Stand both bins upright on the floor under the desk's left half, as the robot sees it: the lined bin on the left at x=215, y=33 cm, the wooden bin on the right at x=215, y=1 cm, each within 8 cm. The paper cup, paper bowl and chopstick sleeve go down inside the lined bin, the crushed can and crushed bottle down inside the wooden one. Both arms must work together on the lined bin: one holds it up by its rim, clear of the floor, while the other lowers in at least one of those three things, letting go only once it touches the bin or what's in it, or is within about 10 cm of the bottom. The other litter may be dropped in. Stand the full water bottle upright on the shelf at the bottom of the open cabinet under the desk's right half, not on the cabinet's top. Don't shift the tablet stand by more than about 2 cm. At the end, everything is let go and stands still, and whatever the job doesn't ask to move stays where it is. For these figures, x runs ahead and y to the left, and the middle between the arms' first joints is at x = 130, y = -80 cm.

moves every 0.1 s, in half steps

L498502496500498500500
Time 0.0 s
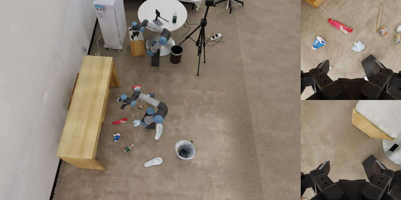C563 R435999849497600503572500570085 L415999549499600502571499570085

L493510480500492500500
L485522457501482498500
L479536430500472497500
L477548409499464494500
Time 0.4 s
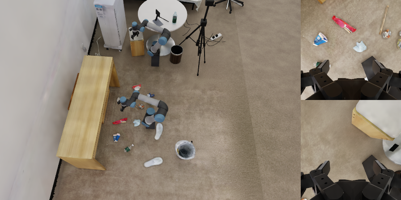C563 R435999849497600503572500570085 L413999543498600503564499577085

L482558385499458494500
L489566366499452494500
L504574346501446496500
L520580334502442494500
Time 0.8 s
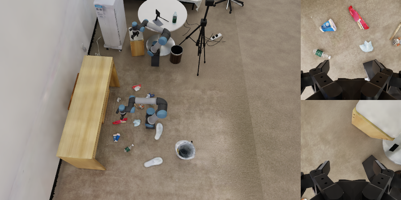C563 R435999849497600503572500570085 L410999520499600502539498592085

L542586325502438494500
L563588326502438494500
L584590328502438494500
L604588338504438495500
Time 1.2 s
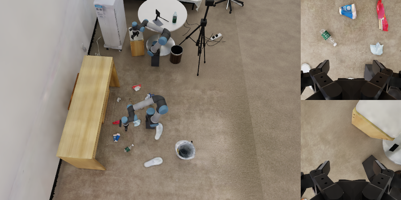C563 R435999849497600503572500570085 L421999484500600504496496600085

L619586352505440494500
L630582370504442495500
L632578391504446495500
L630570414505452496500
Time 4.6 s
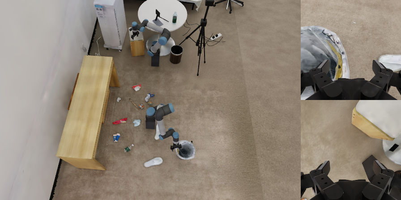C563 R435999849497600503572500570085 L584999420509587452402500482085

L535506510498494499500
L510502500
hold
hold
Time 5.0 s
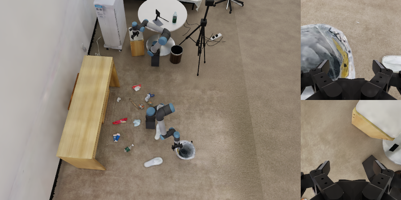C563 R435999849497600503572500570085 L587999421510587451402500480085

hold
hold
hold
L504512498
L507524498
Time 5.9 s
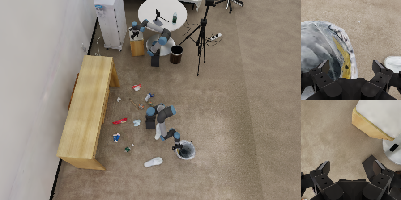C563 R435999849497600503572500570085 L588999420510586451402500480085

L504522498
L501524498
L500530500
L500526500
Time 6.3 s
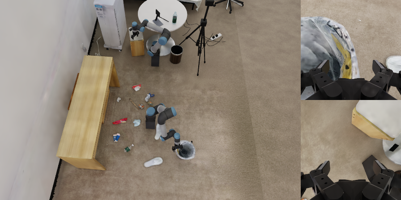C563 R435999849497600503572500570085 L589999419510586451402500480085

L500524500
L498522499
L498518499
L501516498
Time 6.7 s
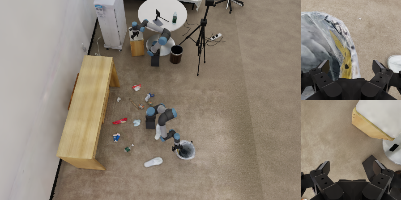C563 R435999849497600503572500570085 L589999420510586451402500480085

L501514498
L498514499
L498512499
L498512499
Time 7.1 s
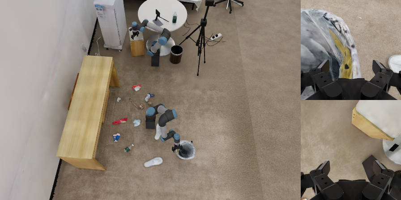C563 R435999849497600503572500570085 L589999419510586450402500480085

L500512500
L500510500
L498510499
L498508499
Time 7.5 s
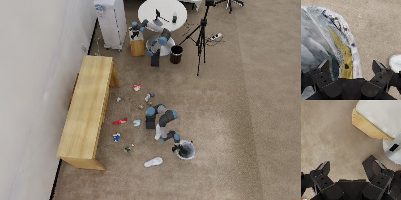C563 R435999849497600503572500570085 L589999419510586451402500480085

L498508499
L500506500
L498506499
L498506499
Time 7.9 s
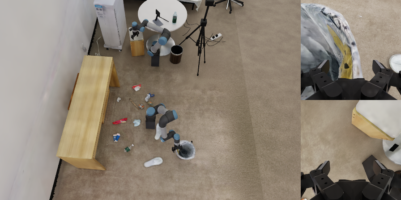C563 R435999849497600503572500570085 L589999420510586451402500480085

L498506499
L500506500
L498504499
L500506497
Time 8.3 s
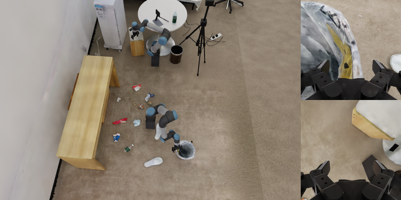C563 R435999849497600503572500570085 L589999420510586451402500480085

L500506497
L500506500
L500504500
L500504500
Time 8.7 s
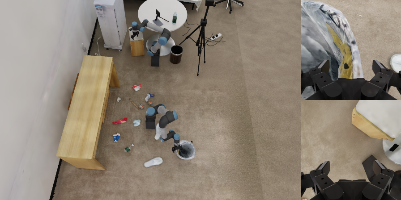C563 R435999849497600503572500570085 L589999419510586450402500480085

L498504499
hold
hold
hold
L500500500500500500460
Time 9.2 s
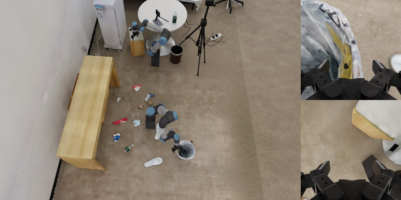C563 R435999849497600503572500570085 L589999419510586450402500480085

L500500500500500500460
L499500502500500500460
L500500500500500500460
L500500500500500500460
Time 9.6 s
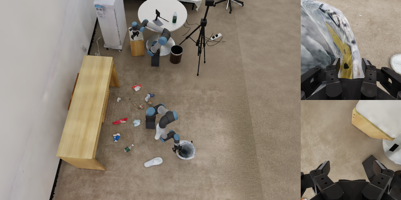C563 R435999849497600503572500570085 L589999419510586450402500480037

L500500500500500500460
L499500502500500500470
L499500502500500500484
L499502502502500501492
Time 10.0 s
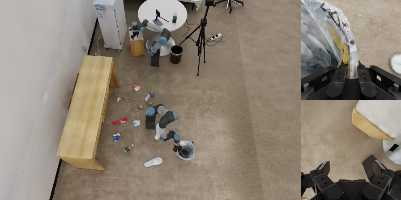C563 R435999849497600503572500570085 L589999419510586450402500480008

L499502502502500501492
L499500502500500500492
hold
hold
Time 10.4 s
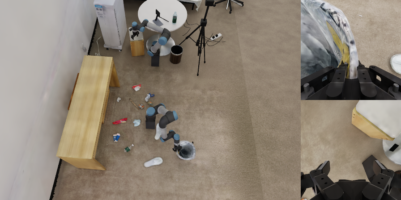C563 R435999849497600503572500570085 L589999419510586450402500480008

hold
hold
L500480500
L500460500
L500422500
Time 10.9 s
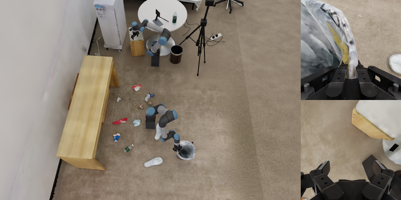C563 R435999849497600503572500570085 L589999420510587451402500480007

L501396498
L500370497
L501362496
L502404497
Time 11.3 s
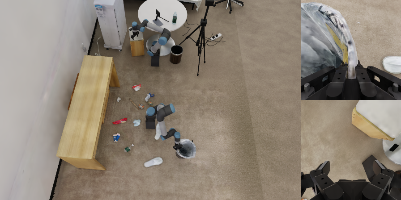C563 R435999849497600503572500570085 L588999420509587451402499480007

L502452497
L502488497
L502488497
L502490497
L502490497
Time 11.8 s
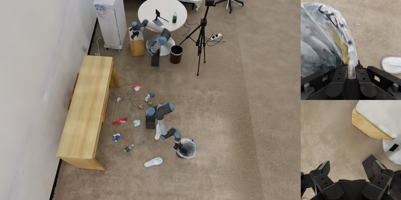C563 R435999849497600503572500570085 L589999420509587451402500480007

L502492497
L501494498
L501494498
L501496498
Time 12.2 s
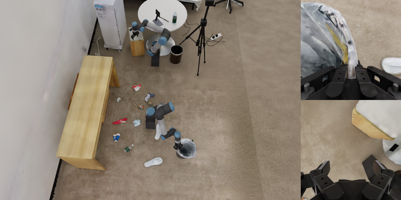C563 R435999849497600503572500570085 L589999419510586451402500480007

hold
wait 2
L513496509500496500493
L544490538501490498493
L588480582500480497493
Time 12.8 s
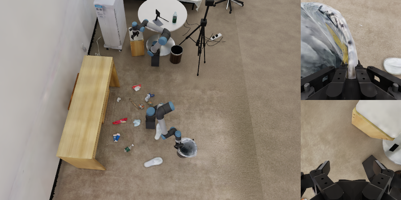C563 R435999849497600503572500570085 L593999423512586451403500477007

L626472632499470494494
L651464680498460493493
L660460724497454490493
L656456764497448490494
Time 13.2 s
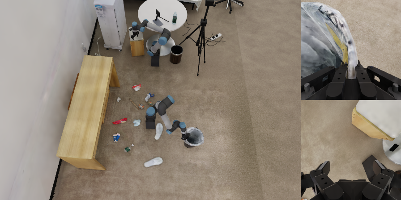C563 R435999849497600503572500570085 L621999457528584455412504453007

L595472679499466494494
L577470693499464494494
L568466731500458493494
L559470704500464493494
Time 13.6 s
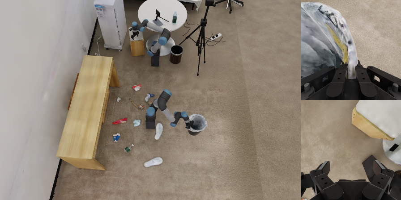C563 R435999849497600503572500570085 L635999491541583462425507435007

L535472702502464494494
L520472720502462494494
L510464790503448492494
L486468755505456494494
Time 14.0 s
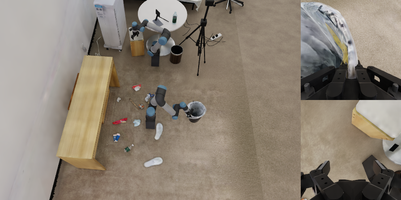C563 R435999849497600503572500570085 L640999538554581477447512416007

L471474712505462494494
L470482659504472495494
L476492597502482497494
L486498542500492500493
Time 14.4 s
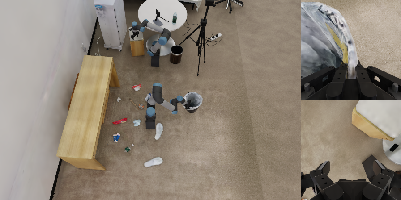C563 R435999849497600503572500570085 L637999564560579488462515409007

L493502510
L496502502
hold
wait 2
L497504510500498500493
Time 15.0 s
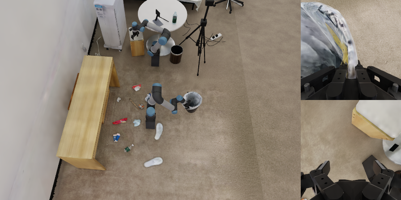C563 R435999849497600503572500570085 L636999566560579488463515408007

L494508542502490501493
L488514591500480503494
L477524639499470504494
L463532679498460506494
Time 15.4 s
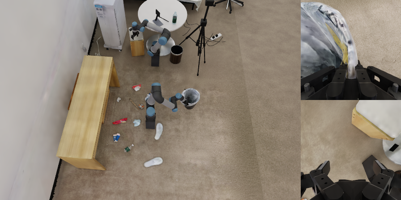C563 R435999849497600503572500570085 L633999583560580496475514404007

L442538708500452507494
L417542732498446509494
L389546746498444509494
L359548749496440509494
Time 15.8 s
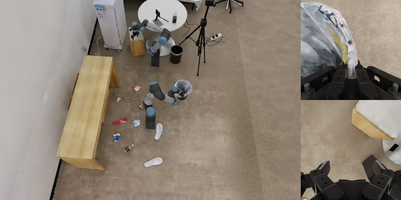C563 R435999849497600503572500570085 L616999625554583515508513401007

L332550739497438508494
L310550722495438506494
L295552702495440506494
L289548675494444505494
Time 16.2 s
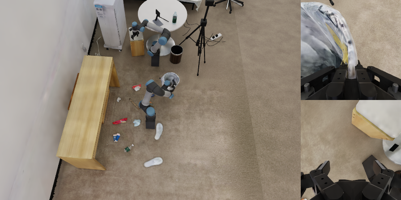C563 R435999849497600503572500570085 L581999665542585532544512411007

L293546643494448505494
L308542612494454505494
L337538584494462505494
L374530557496472505494
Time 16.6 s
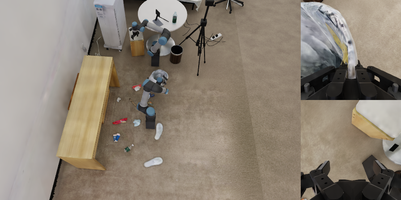C563 R435999849497600503572500570085 L548999685530587539567510426007

L422522532498482503494
L465514514499492502494
L492510504
L500510503
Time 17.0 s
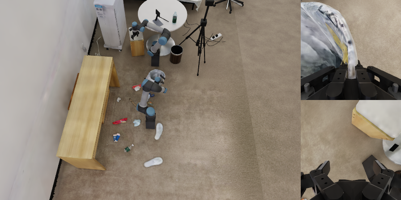C563 R435999849497600503572500570085 L541999688527587541571511430007

L502510501
L502508501
L500504500
hold
hold
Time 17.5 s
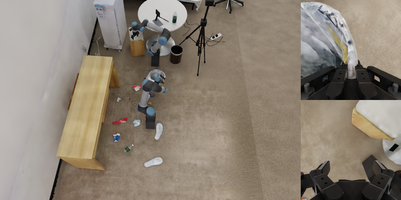C563 R435999849497600503572500570085 L541999688527588540571511430007

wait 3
R498502496498498499500
R489510485499492494500
R476520465497484488500
R464532441497474480500
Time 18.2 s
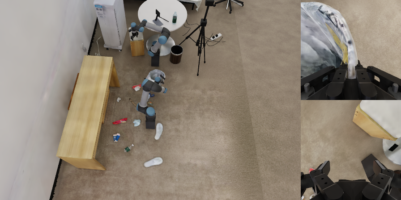C563 R432999845502600501567498574085 L541999688527588540571511430007

R456544421496468475500
R453556398498460469500
R457570376502454464500
R464582357506450462500
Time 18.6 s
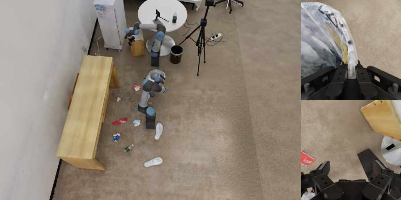C563 R424999826522598504544487589085 L541999688527588540571511430007

R477596339508446462500
R493606326511444461500
R515614317516442462500
R535620320520444463500
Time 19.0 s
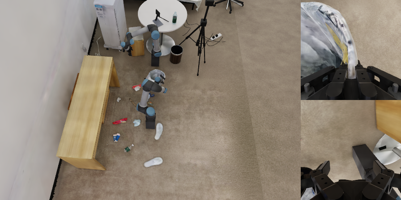C563 R424999794541589522506473596085 L541999688527588540571511430007

R557622328522444467500
R572622342524446471500
R582614362523450475500
R582604384523458479500
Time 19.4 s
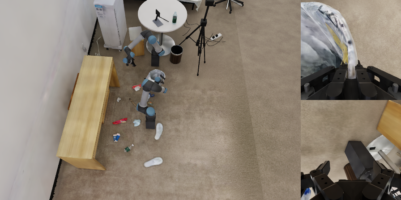C563 R437999767544575549469462587085 L541999688527588540571511430007

R578588411519464484500
R562566436514474491500
R540540462509484494500
R517518483504494498500
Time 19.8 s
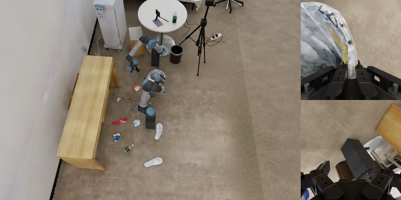C563 R447999756540568561454457578085 L541999688527588540571511430007

R504506495
hold
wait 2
R494506491
R483518473497500500500
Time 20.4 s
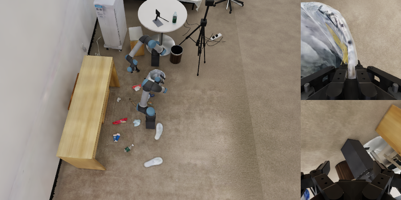C563 R447999755540568562454457577085 L541999688527588540571511430007

R464536444497504500500
R450556416494506501500
R439576393493508502500
R436596378490508503500
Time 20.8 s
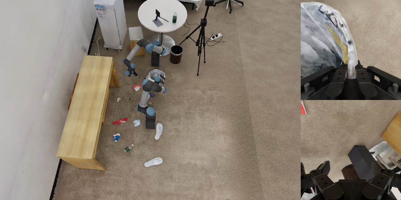C563 R437999739541571558457459581085 L541999688527588540571511430007

R436614371490510503500
R440628369490512503500
R451636375490512503500
R460638382489510502500
